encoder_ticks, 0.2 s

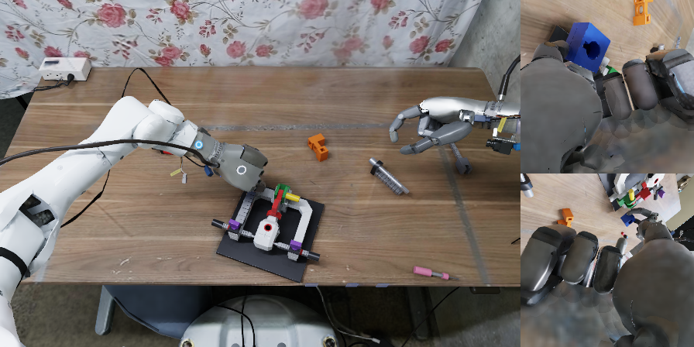R joints -39 -71 -16 -81 31 27 61, 493 -285 262, -31 66 -68, -95 -22 23, 24, tips -50 -137 238, -48 -169 237, -18 -133 140, 0 -134 138, 15 -145 126. L joints 2 36 62 -83 127 -51 52, 534 24 84, 58 -19 -79, -25 -97 5, 34, tips -63 142 220, -64 187 220, -27 150 121, -12 153 121, 8 162 108. Camera 32 1 866, 55 -1 -84, -1 -100 0
1601,1243,1868,1129,2397,2352,2740,24,-50,-137,238,-48,-169,237,-18,-133,140,0,-134,138,15,-145,126,2072,2463,2752,1099,3496,1466,2643,34,-63,142,220,-64,187,220,-27,150,121,-12,153,121,8,162,108

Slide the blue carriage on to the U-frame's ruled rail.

1601,1243,1868,1129,2397,2352,2740,27,-50,-137,238,-48,-168,237,-18,-133,139,0,-134,138,15,-145,126,2031,2432,2813,1160,3505,1506,2681,0,-63,142,220,-64,187,220,-27,150,121,-12,153,121,8,162,108
